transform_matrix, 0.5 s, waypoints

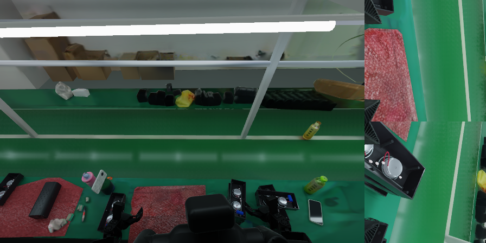R 262 -324 214, 78 23 -58, 27 -96 -2, 108. L 251 370 206, 75 -21 -63, -26 -97 2, 108. Camera -75 70 1246, 69 0 -73, -3 -100 -3
right matrix: 0.562 0.269 0.782 0.262 0.143 -0.963 0.228 -0.324 0.814 -0.017 -0.580 0.214; gripper: 0.108
left matrix: 0.610 -0.260 0.748 0.251 -0.150 -0.965 -0.213 0.370 0.778 0.017 -0.628 0.206; gripper: 0.108

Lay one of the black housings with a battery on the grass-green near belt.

left matrix: 0.829 -0.152 0.537 0.187 -0.126 -0.988 -0.084 0.504 0.544 0.002 -0.839 0.186
